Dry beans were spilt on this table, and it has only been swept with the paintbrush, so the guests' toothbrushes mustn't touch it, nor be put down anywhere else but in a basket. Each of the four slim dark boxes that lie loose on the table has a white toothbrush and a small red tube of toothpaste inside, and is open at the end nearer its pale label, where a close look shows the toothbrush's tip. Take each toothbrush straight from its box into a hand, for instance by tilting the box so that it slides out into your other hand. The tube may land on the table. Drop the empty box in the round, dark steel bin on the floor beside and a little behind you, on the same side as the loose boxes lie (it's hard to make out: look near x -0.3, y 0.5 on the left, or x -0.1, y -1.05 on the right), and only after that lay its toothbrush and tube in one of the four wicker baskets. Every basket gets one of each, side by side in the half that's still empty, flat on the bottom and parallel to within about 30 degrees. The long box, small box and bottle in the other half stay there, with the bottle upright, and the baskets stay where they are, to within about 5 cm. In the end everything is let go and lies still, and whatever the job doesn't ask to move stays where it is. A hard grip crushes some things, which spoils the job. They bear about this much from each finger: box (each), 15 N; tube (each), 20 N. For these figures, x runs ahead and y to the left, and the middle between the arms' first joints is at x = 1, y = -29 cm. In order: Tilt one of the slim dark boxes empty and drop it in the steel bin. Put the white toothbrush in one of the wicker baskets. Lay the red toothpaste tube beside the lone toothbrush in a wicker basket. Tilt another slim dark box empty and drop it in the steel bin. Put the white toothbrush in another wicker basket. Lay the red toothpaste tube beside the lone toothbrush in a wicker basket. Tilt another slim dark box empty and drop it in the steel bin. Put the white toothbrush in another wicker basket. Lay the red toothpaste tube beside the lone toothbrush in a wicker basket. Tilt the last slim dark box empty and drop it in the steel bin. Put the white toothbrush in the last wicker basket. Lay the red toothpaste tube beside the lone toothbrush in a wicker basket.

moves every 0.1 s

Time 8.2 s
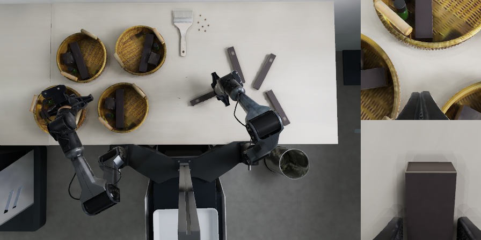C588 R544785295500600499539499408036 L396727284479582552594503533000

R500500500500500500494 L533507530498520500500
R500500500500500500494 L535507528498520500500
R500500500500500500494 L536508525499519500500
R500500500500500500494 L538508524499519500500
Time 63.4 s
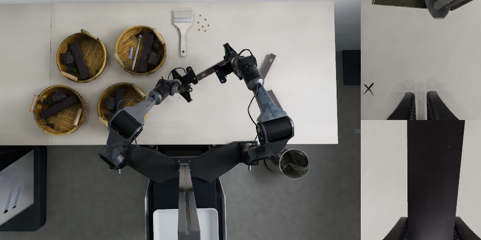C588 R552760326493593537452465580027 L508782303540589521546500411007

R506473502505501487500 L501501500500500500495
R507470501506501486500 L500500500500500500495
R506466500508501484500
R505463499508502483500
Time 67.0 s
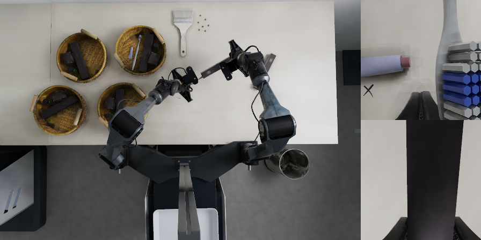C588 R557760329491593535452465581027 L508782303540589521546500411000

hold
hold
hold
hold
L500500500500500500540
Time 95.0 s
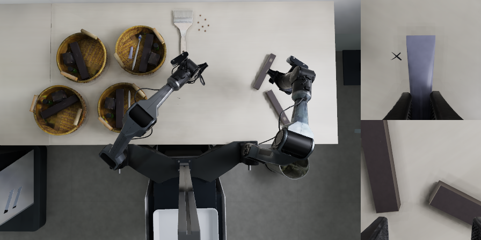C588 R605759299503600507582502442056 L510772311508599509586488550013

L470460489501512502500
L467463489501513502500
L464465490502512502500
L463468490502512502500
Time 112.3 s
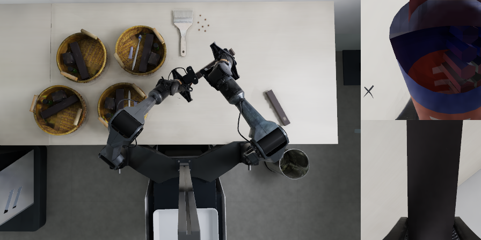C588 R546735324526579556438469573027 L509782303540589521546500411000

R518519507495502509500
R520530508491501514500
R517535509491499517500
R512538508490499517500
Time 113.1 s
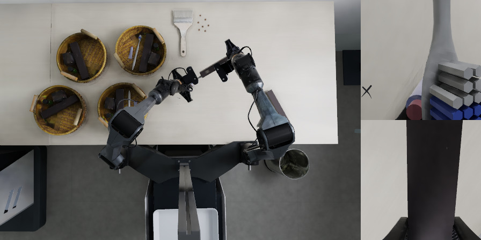C588 R555750328503591542449465579027 L509782303540589520546500411000

R503525502495499508500
R503523502495500507500
R502519501496500506500
R503517502496500505500
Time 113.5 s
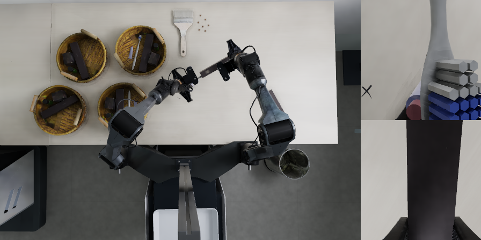C588 R555754328496592538451465580027 L509782303540589520546500411000

R504516502497500504500
R505516502497500504500
R505515502497500504500
R505514501497500503500
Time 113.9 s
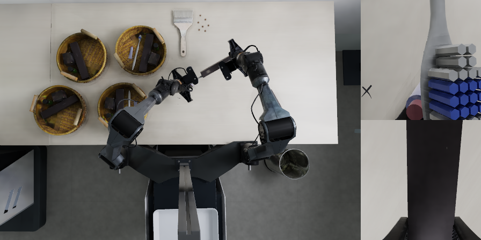C588 R556757329492593536452464580027 L509782303540589520546500411000

R503511500497501502500
R502509500
R501508500
R502507500
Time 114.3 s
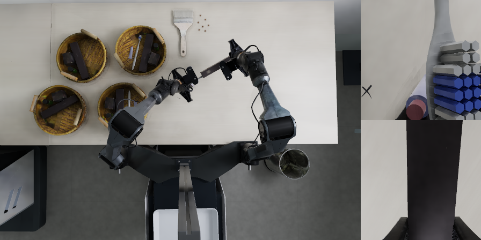C588 R557758329491593535453465581027 L509782303540589520546500411000

R502506500
R501505500
R501503500
R500502500
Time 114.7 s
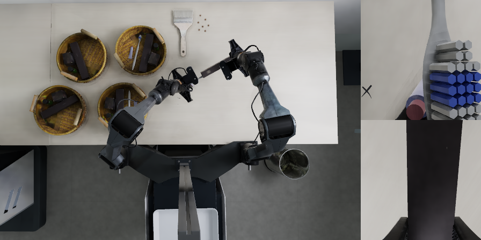C588 R557759329491593534453466582027 L509782303540589520546500411000

hold
hold
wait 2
L500500500500500500540
L500500500500500500540
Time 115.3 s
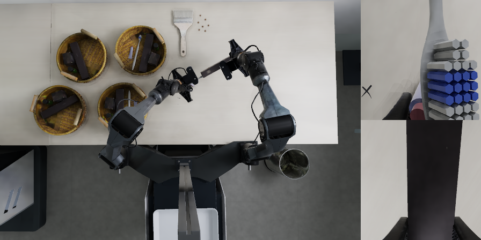C588 R557759329491593534454465582027 L509782303540589520546500411022

L500500500500500500540
L500500500500500500521
L500500500500500500508
hold
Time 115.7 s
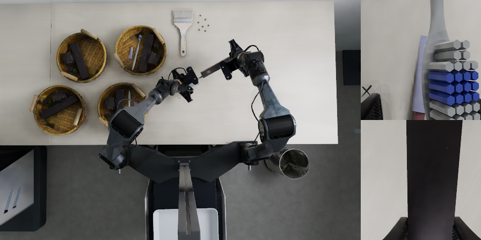C588 R557760329491593534454465582027 L509782303540589520546500411053

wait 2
L504493502499500503500
L507487504497500507500
L510479507496499511500
L512477506495499513500
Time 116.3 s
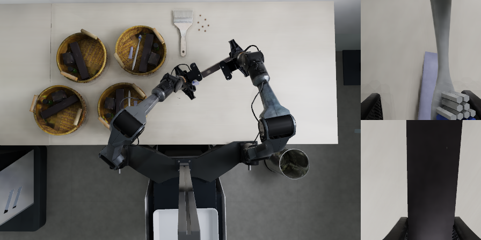C588 R557760329491593534454466582027 L512777305534592518546500411053

L511476505494499514500
L511476505493499515500
L509478504493499514500
L507480504494499514500
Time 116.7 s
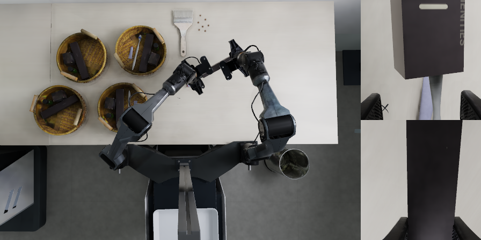C588 R557760329491593534454465582027 L517769308521597511546500411053

L503488501496499510500
L499495500498499506500
L497500499
L498501501
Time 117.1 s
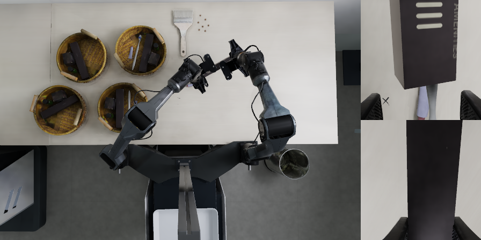C588 R557760329491593534454465582027 L517766308515599508546500411053

L499500502
L499500501
hold
hold
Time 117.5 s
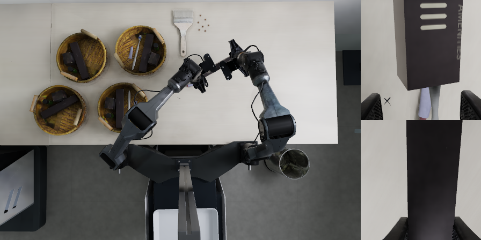C588 R557760329491593534454465582027 L517767308514599509547501412053

hold
hold
hold
L500500500500500500460
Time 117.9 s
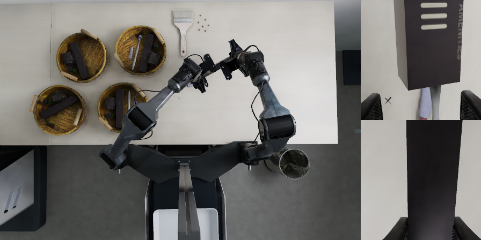C588 R557760329491593534454465582027 L517767308514599509547501412046

L500500500500500500460
L500500500500500500461
L500500500500500500480
L500500500500500500495
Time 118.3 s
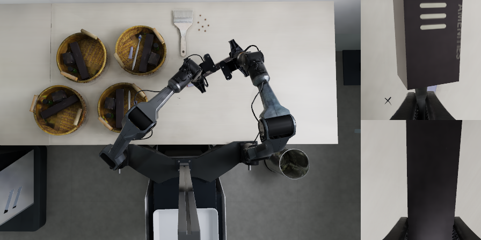C588 R557760329491593534454465582027 L517767308514599509547501412006

L500500500500500500495
L500500500500500500495
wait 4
R504500502 L486501493
R508499504 L473503487
R509499504 L475503488
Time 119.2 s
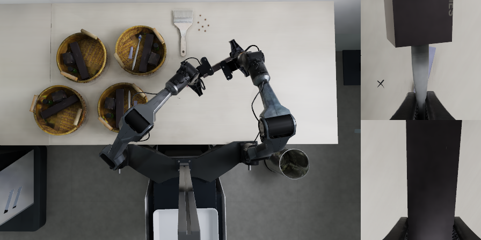C588 R558760329491594534453466582027 L512768304512599507547501411006

R511497506 L473502489
R511496507 L469501489502500498495
R509496506 L474500491502500498495
R510497506 L473501490502500497495
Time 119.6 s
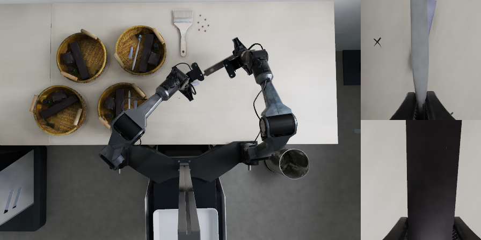C588 R561760331491593535454465581027 L503768299511599508546502411006

R511497505 L470501488502500497495
R510498504 L475501490
R512485503499506501500 L478493492
R513471503499512502500 L479484492
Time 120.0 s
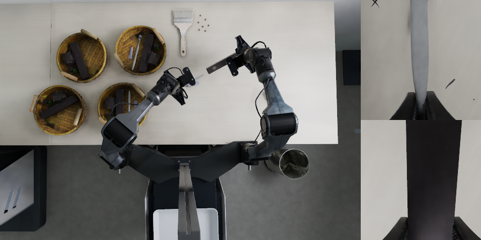C588 R564758333491593536456464582027 L494768295512599508546502411006

R524470499498518503500 L482472495
R534474493498521503500 L486464498
R542483488498522502500 L480466504
R545489485498521502500 L474468509501500500495
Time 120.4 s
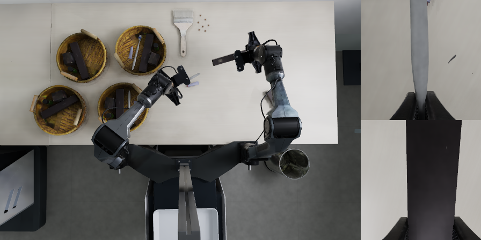C588 R573752332495593535476465590027 L489758295513599510546502411006

R545494481498521502500 L467475514502499500495
R544498478498520502500 L464480517503499500495
R543499476498520502500 L461485518503499501495
R542498476498521502500 L459488517503500502495
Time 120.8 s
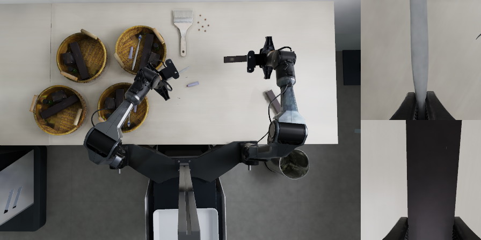C588 R587752326500594533498467594027 L478752300513598512548505412006

R541497475499521502500 L457490514503500502495
R540497474499521502500 L456492512503500502495
R538498472500521502500 L455493509502500502495
R537498472500521502500 L455494508502500503495
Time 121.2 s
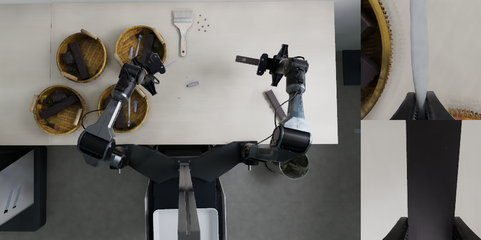C588 R599752317504595530521469593027 L464748305511598516549509413006

R537498471500522502500 L455494506502500503495
R537498471501523502500 L455495504502500503495
R537498471502524502500 L454495501502500503495
R536498471503524502500 L454495500502500503495
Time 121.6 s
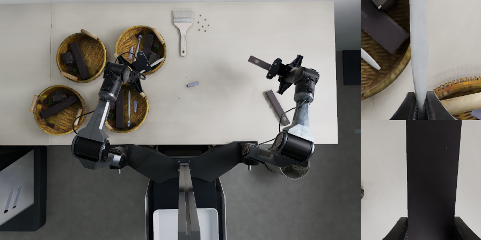C588 R610753308508596528545471584027 L450746307508598519550512414006

R536497472503525502500 L454495498501499504495
R536496473504525501500 L454495497501499504495
R535495475505525501500 L455495494501499504495
R535494477506525500500 L455495492501500504495
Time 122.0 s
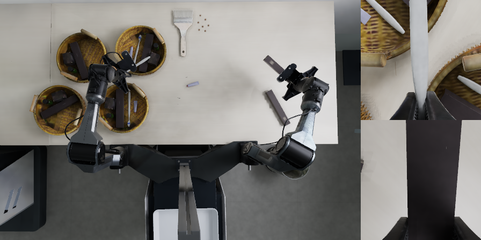C588 R620753299513595528567470568027 L436744307504598521551516415006

R535493478507525500500 L455496490500500504495
R535492479507525500500 L455496489500500504495
R534492478508525499500 L456496487500500504495
R533492478508525499500 L457496485500499504495
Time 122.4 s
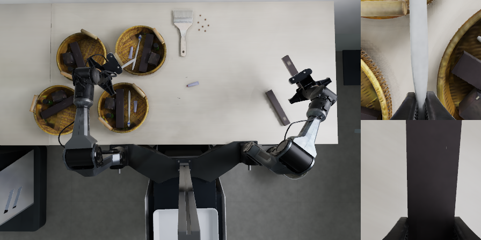C588 R631752293521593530584467544027 L422742305500597522551519416006

R532492477508525499500 L458497482500499504495
R532492476508525499500 L458497481500499504495
R532491474508525499500 L459497479499500504495
R531491472508525499500 L460497478499500504495
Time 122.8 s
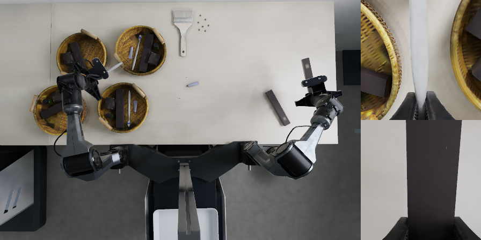C588 R641751285528591530592466517027 L409740300496597523552522417006

R530491471509525498500 L461498475499500504495
R528491470509525498500 L462498473499499504495
R527491470509524498500 L464498472498499504495
R527491470509524498500 L465498471498499504495
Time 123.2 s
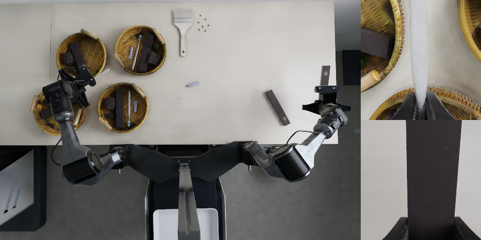C588 R650750275537589528593465489027 L396738292491597523553524418006

R526492469509524497500 L467499469498499504495
R526494469510525496500 L468499467498499504495
R526495468510525496500 L470499465497499504495
R526495467510524495500 L471499464497500504495
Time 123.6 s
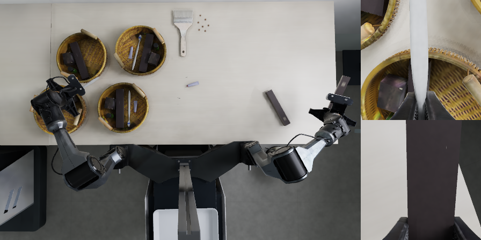C588 R657750266545585525585466460027 L386737283486597521553525419006

R526495466510524495500 L473500462496499504495
R526495466510524494500 L475500462496499503495
R525496465510524493500 L477500460496499503495
R524496464510523493500 L479500459496499503495
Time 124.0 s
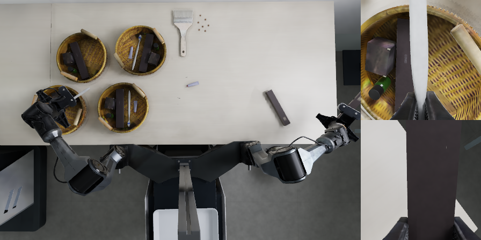C588 R665751255555581520570469436027 L377736271482597518554525420006

R522497462510523492500 L487501471497500502495
R521497461510523492500 L495502484
R519497460511523492500 L500503493
R518496459510522492500 L502503496
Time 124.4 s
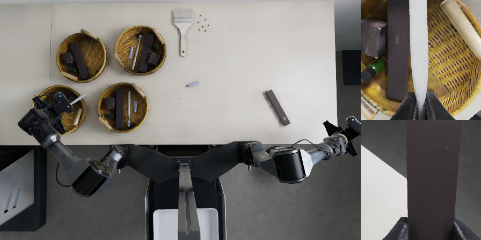C588 R671751242565575513549472417027 L374736266480596517554525419006

R516496457510522491500 L502503496
R514497457511523491500 L502503496
R514497457511522490500 L501503497
R515498458510522489500 L501502498
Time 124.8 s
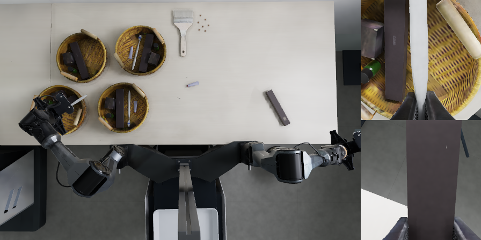C588 R675751228573568504525479406027 L375736266480597516553524419006

R517498458510520487500
R519498458509520485500
R520497459509518482500
R520495460506516480500
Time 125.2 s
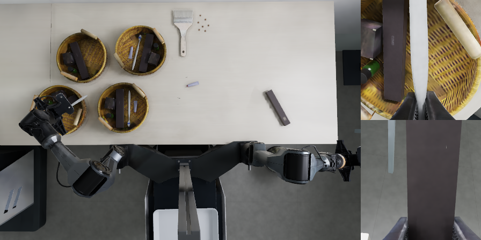C588 R681752215582556492500487401027 L375737265480597516553524419006

R518493461506515478500
R517492464504513478500
R512492475503508483500
R508492478502507484500
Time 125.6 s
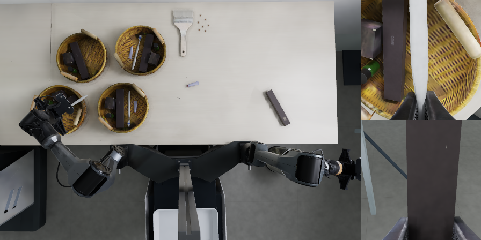C588 R686751204590540483484494402027 L375737265480597516553524419006

R505492479502506485500
R505493479501506485500
R504493486500504489500
R502493489500503490500
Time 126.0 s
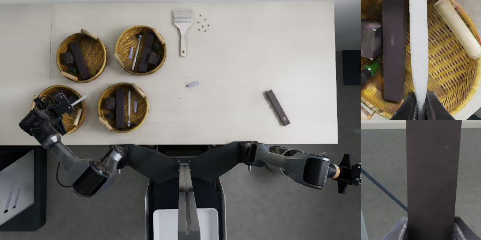C588 R687750198593528477477497403027 L375737265480597516553524419006

R500493490500503491500
R499494488501503491500
R499494489501503492500
R499494490500503492500
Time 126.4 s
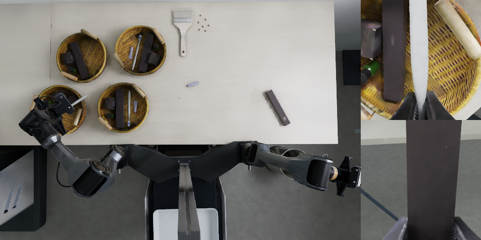C588 R687749195594521474473500404027 L375737265480597516553524419006

R499494491500502492500
R499495492500502493500
R499496494500502495500
R500497497500500497500
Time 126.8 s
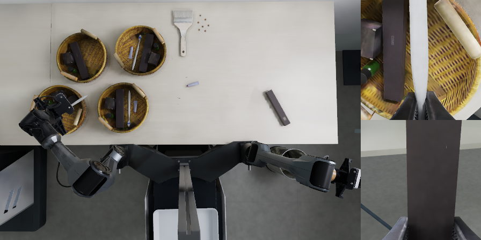C588 R686748193595515472471502404027 L375737265480597516553524419006

R500497498
R500497499
R500498500
R500498501
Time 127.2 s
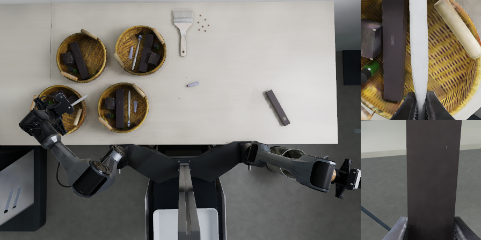C588 R686748192595515471471503404027 L375737265480597516553524419006

R500498501
hold
hold
hold
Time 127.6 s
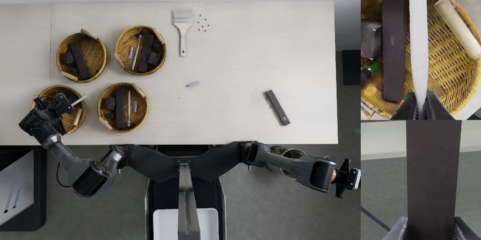C588 R686748193595514472471503404027 L375737265480597516553524419006

hold
R500500500500500500530
R500500500500501500530
R500500499500501500518
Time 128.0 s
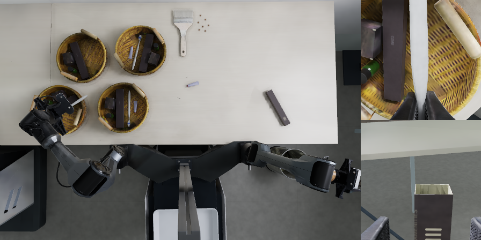C588 R686748193595514472471503404055 L375737265480597516553524419006

R500500500
hold
hold
hold
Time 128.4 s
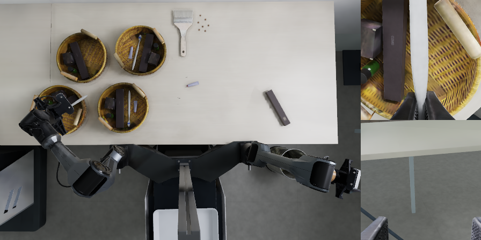C588 R686748192595514471471503404056 L375737265480597516553524419006

L488508500497500498495
L476515500494500495495
R505505512502496507500 L467523500492500493495
R509510523504493514500 L464525500492500492495
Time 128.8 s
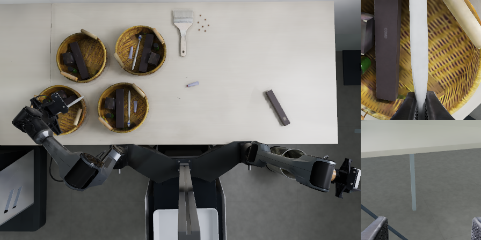C588 R687749194595518473472503404056 L368742265486599510555516418006

R509512532505491520500 L465527498493500492495
R507510536505490522500 L467527497494500492495
R501507537504490523500 L469529495494500492495
R496506537504490523500 L470530494495501492495
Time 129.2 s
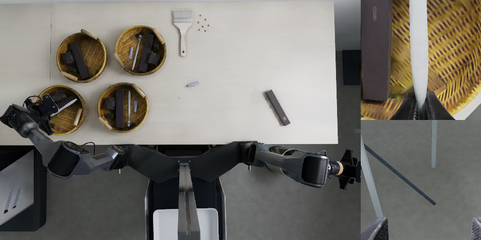C588 R688753206590541484482503402056 L357752263495600502557505418006

R490504537503490523500 L473533494495501492495
R485502537502490523500 L476535493496501492495
R479499536502490523500 L482538495497500494495
R474497534501490523500 L486540497498500496495
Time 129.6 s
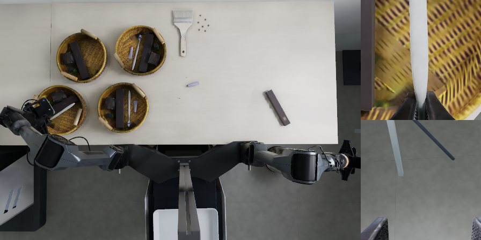C588 R683754218578563495492502400056 L351763259505600496556494418006

R469494531501491522500 L489542501
R467493528500491521500 L492544502500501499495
R476494518500494514500 L496532501
R477493514499495512500 L497529501
